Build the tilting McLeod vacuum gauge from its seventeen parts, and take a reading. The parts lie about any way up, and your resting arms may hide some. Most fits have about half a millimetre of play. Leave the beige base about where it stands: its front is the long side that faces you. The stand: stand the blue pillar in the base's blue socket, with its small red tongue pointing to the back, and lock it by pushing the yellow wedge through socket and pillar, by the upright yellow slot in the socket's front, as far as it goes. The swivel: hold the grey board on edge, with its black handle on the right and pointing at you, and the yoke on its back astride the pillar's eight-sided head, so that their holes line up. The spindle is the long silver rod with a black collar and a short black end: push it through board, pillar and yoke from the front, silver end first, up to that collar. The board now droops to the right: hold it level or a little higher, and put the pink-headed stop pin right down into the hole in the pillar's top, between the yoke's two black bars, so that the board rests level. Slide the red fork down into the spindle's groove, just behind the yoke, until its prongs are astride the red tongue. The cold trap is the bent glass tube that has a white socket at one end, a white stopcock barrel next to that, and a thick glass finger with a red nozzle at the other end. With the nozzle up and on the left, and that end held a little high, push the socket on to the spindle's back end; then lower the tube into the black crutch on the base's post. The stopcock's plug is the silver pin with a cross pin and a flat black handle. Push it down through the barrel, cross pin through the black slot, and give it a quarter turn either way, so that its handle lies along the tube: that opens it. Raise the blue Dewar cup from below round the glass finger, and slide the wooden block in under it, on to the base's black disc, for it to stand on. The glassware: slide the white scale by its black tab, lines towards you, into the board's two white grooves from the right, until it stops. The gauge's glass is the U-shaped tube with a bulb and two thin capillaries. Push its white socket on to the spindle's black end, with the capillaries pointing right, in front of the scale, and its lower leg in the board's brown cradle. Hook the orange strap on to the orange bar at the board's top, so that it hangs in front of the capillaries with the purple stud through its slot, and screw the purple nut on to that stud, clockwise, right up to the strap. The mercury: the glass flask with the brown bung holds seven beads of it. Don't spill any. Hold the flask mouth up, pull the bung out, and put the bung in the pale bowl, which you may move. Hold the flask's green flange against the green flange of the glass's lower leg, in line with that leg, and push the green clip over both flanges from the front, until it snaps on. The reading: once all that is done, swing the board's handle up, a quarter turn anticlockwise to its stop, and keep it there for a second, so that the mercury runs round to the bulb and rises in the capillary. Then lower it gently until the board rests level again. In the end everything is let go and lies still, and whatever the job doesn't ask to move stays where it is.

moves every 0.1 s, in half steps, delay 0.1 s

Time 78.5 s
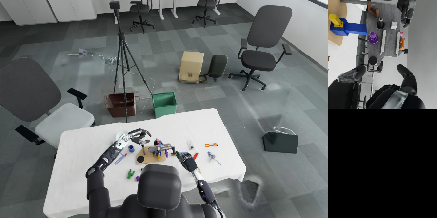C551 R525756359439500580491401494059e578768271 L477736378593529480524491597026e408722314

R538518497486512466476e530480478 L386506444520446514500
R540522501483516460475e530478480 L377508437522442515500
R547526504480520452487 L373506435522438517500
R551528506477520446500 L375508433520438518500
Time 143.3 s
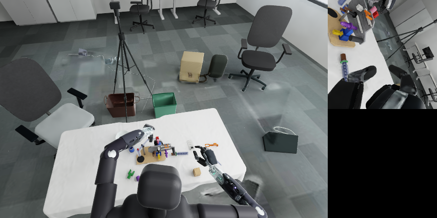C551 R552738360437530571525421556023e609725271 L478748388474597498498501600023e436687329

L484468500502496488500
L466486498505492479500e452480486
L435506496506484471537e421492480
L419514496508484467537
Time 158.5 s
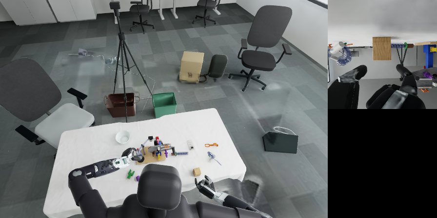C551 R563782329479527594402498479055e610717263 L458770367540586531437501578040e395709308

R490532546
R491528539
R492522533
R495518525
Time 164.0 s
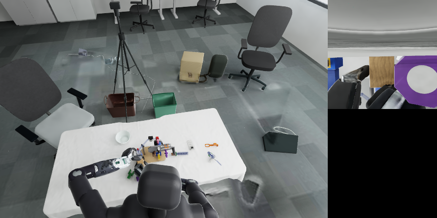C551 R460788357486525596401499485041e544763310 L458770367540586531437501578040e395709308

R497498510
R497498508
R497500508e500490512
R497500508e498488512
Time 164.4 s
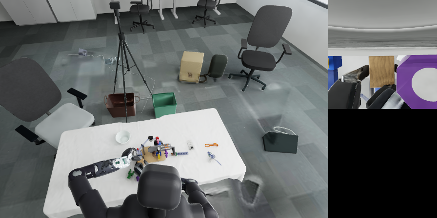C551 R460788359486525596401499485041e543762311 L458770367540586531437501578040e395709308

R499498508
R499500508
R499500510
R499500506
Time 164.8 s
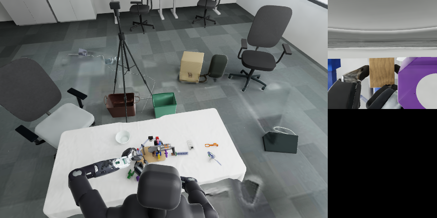C551 R459788360486525596401499485041e543761313 L458770367540586531437501578040e395709308

R497500506
R497500508
R499500508
R499500508
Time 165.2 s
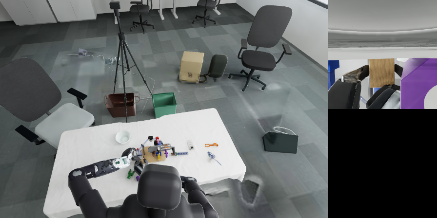C551 R459788362485525596401499485041e542760313 L458770367540586531437501578040e395709308

R497500510
R497500508
R499500508
R499500508
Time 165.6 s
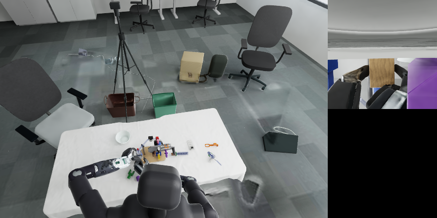C551 R459788363485525596401499485041e541760314 L458770367540586531437501578040e395709308

R499500506
R497500506
R497500508
R499500510
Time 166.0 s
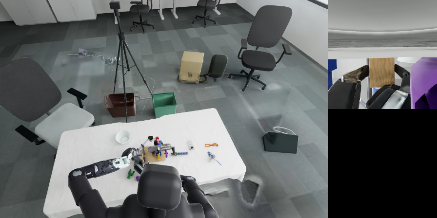C551 R459788365485525596401499485041e541760314 L458770367540586531437501578040e395709308

R499500510
R499500508
R497500508
R499500506
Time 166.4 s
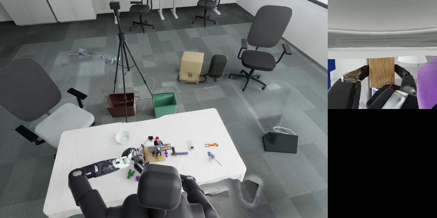C551 R458788366485525596401499485041e540759314 L458770367540586531437501578040e395709308

hold
hold
hold
R500500500498498502522
R500500500498498500522
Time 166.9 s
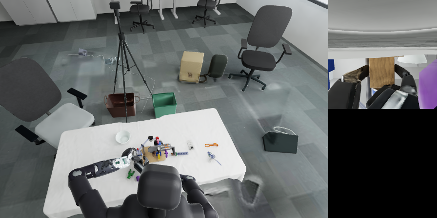C551 R458788367485525596401499485041e540759315 L458770367540586531437501578040e395709308

R500498500500500500518
R500498500500500500506
hold
hold
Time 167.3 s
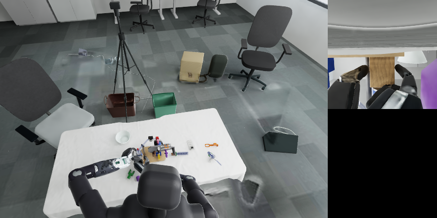C551 R458788367485526595401498485050e540759315 L458770367540586531437501578040e395709308

hold
R502488486 L500502500
R504478471 L500504500
R507470457 L500506500
R506464451 L500508500
R502478469 L500508498
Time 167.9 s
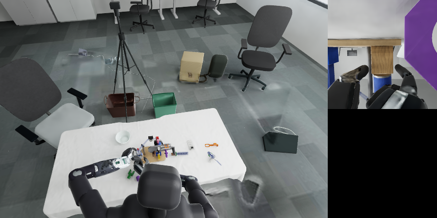C551 R459783361485526595401499485050e543759314 L458770367540586532437501578040e395710308

R501496490 L500508498
R502502500 L500506500
R502502498 L500504500
hold
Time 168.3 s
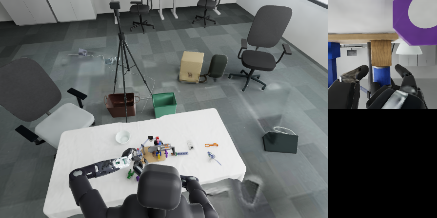C551 R459781358485526595401498485050e545760314 L458771367540586532437501578040e395710308

hold
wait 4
R522506497492500503479 L500500500500500500524
R542510495484500504479 L500500500500500500524
R565510490470504506489 L495484495500500500519
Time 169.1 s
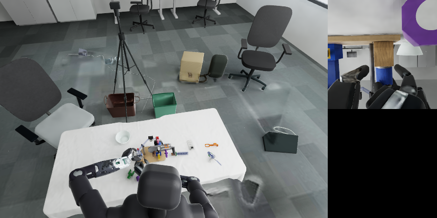C551 R462782357484529594401497484041e548760313 L458771367540586531437501578044e395710308

R579506484461508507500 L491470491500500500507
R594500476450514504500 L483450490502500500505
R605498469442518501500 L476440489506500499500
R612492464439524496500 L458438483520502498500
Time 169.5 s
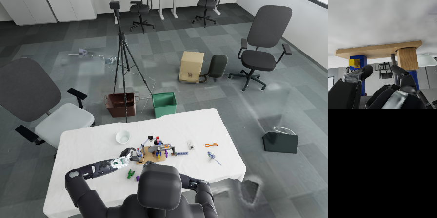C551 R479783353489557581401490494035e562760309 L456765365540586532438501578051e392705305

R614490462438528490500 L442440475534504496500
R614484464442534487500 L421440466546504494500
R617480467447540482500 L408438459551506492500
R636466489456546473500e589278586 L402438454553506491500
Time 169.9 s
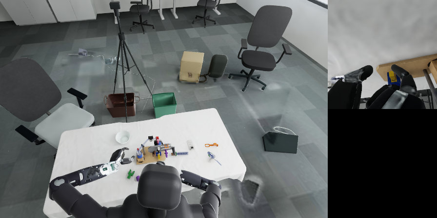C551 R500782344506587549401498516035e577752308 L444751360547571552441481579051e384695293

R645460500460554473500e573312533 L402438454556504493500
R625456519470554486500e559380491 L412446461548504494500e487462429
R594460529478548499500 L423454465540504495500e490486433
R567470536479546513500 L453478480522500497500
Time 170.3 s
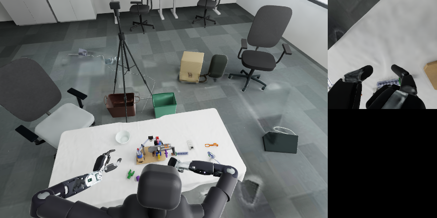C551 R525776343529594516414519547035e591721315 L427738351555543572444456570052e380686278

R556476543481544523500 L479504491
R546486559485540528500e520474481
R541494569490536530500e509478491
R545496589496536529500
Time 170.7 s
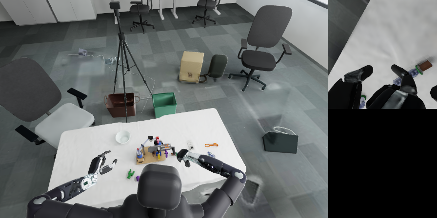C551 R536772353514599495428513568035e596717309 L423737349555539574443453567052e379686273

R551500600496540531500 Le497512488
R561506601496544529500 Le496514486
R569510598496546529500 L498504498
R567514584495544527500
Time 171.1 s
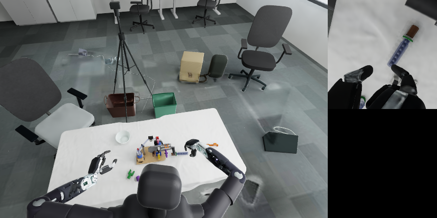C551 R547772373491599491449503586035e595719310 L423737350555539574443453567052e379687272

R562516573495540523500
R546514561498536514500
R531510555499532508500 Le496514486
R512504531501518506500 Le496514486
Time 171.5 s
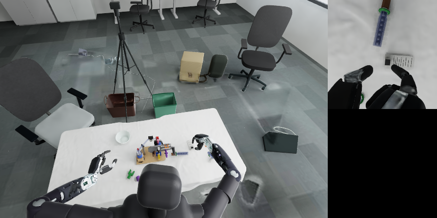C551 R559775387476597493474500597035e592723313 L423737350555539574443452567052e379687272

R501498512500506504500 L498504496
hold
hold
hold
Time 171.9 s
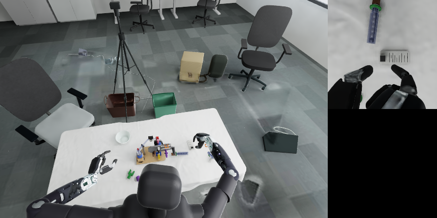C551 R560776389474596495479500598034e590724314 L423737349555539574443453567052e378689270

hold
hold
hold
hold
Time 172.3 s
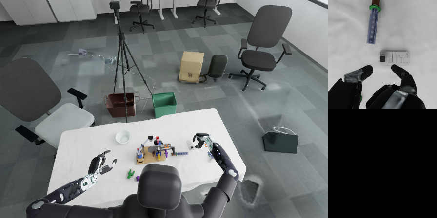C551 R560775389473596495479500598034e590725314 L423737349555539574443452567052e378689270

R496518499
R492536499
R492552497
R492558497
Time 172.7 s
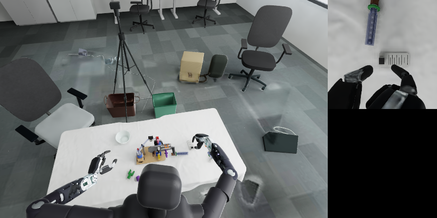C551 R559780389473596495480499598034e589726315 L423737349555539574443452567052e378689270

R491552495
R493542495
R498532496
R498526498
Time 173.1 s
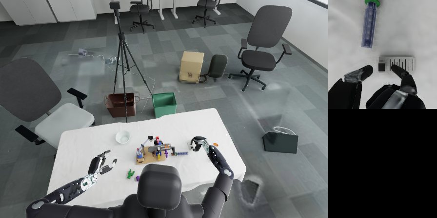C551 R557789389473596495480499598034e586731316 L423737349555539574443452567052e378689270

R498520498
R498518498
R500512498500500498467
R502506498500500498467
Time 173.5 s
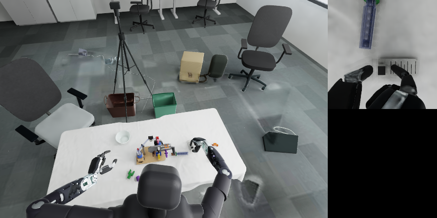C551 R556792389473596495480500598024e585732317 L423737349555539574443452567052e378689270

R502502500500500498492
R502502500500500498492
R502502498500500500492
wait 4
R502486500
R500470500
R496452499509494495492
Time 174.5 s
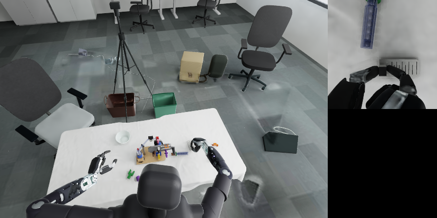C551 R557791388474596494480500598013e586731316 L423737349555539574443452567052e378689270

R491446495519488490492
R488446487528478482492
R486444482535472477492
R483438478541468475492
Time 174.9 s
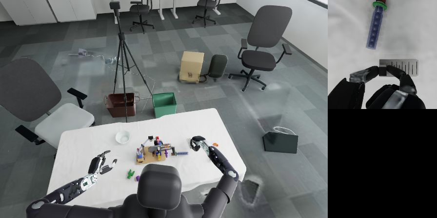C551 R555781386483598506468488594013e592725312 L423737349555539574443452567052e378689270

R481436476545464472492
R479436474549462470492
R478438472550460468492
R478444470548460468492
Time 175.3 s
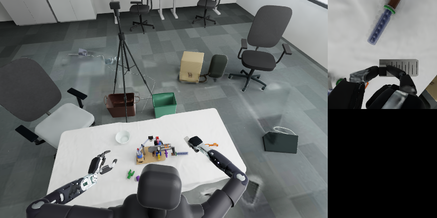C551 R551769381499593537440470574013e598717306 L423737349555539574443452567052e378689270

R476448473549460470492
R476456473549460470492
R478460472549462470492
R478468470549462470492
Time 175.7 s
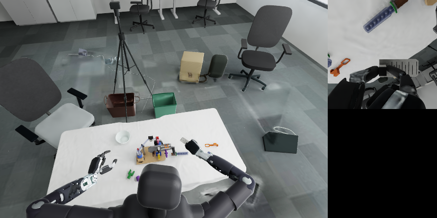C551 R547760375504573568415466541013e602711301 L423737349555539574443452567052e378689270

R478472470548462468492
R480478472543464470492
R481480476541466475492
R483486480535470477492
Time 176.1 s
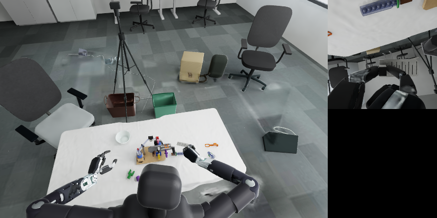C551 R543755370496546589402480506013e604708297 L423737349555539574443452567052e378689270

R486490482530476480492
R485492490522482485492
R481496496517486490492
R474500505509492495492
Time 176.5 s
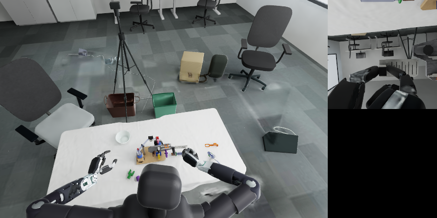C551 R540753367486528595401494487013e604707296 L423737349555539574443452567052e378689270

R471504510e492522519
R481500508e495518511
R494500503
hold
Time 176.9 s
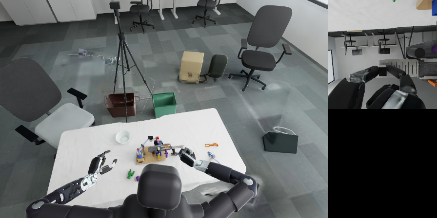C551 R536754368484526595401495485013e603710299 L423737349555539574443452567052e378689270

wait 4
R500498504498498502492
R499496508496496502492
R497496506
R493496505
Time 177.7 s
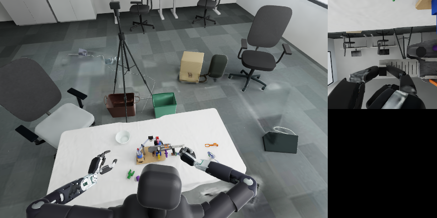C551 R536753369483528595402494484013e603710299 L423737349555539574443452567052e378689270

R490500501
R488500500
R492500499
R490498499
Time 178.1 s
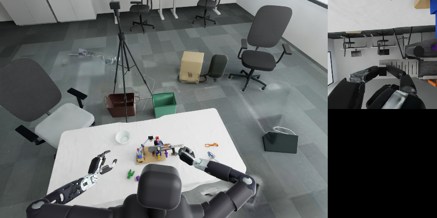C551 R534753369483528595401494484013e602710300 L423737349555539574443452567052e378689270

R490498499
R490498499
R490498499
R488498500
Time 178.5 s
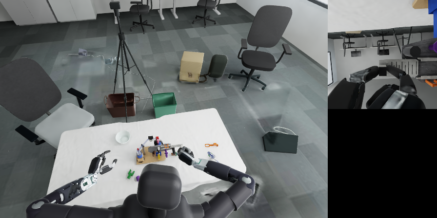C551 R533753369483528595401494484013e602711301 L423737349555539574443452567052e378689270

R492498499
R492498499
R490498497
R490500497
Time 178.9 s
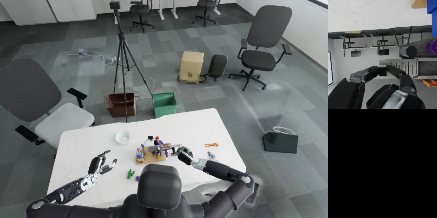C551 R531753369483528595401494484013e601711302 L423737349555539574443452567052e378689270

R490500497
R487500496500498502492
R500500500500500500492
R500500500
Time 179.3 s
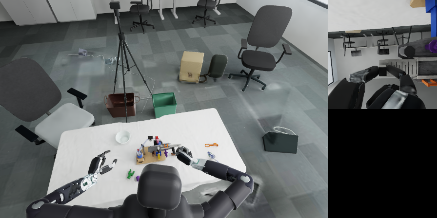C551 R530753369483527595401494484013e601711303 L423737349555539574443452567052e378689270

hold
hold
hold
R496500499
R492500499
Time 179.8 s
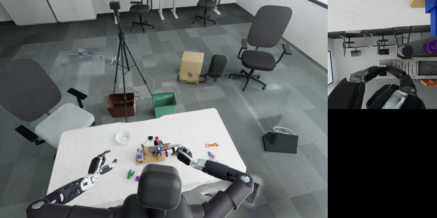C551 R530753369483527595401494484013e601711303 L423737349555539574443452567052e378689270

R492500497
R489498495500498502492
R489498495
R492498497
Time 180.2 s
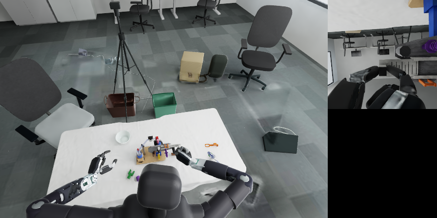C551 R529752369483527595401494484013e601712303 L423737349555539574443452567052e378689270

R490498497
R487498496
R490498497
R492498497
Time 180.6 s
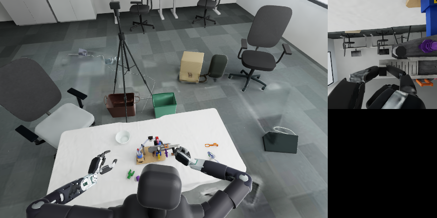C551 R527752369483527595401494484013e600712304 L423737349555539574443452567052e378689270

R490498497
R490498497
R490498497
R488498498
